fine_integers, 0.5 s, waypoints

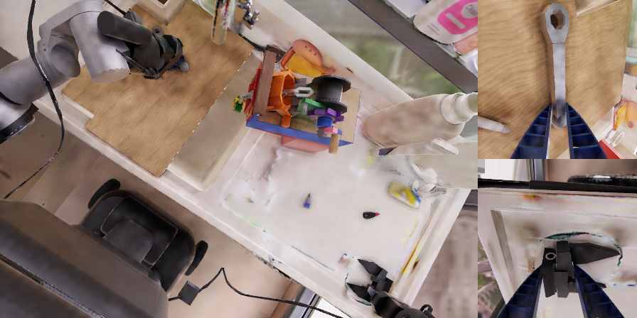R 278 -672 30, 14 -16 -98, -5 98 -17, 42. L 482 153 33, 49 -19 -85, 82 -24 53, 18. Camera 249 -71 743, 15 -8 -98, 56 -81 15
27757,-67188,3024,-998,29965,-2560,4208,48183,15276,3312,21272,15682,4033,1760

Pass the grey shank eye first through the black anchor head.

27828,-67139,3262,-980,29938,-2593,0,48174,15170,3312,21270,15671,4024,0
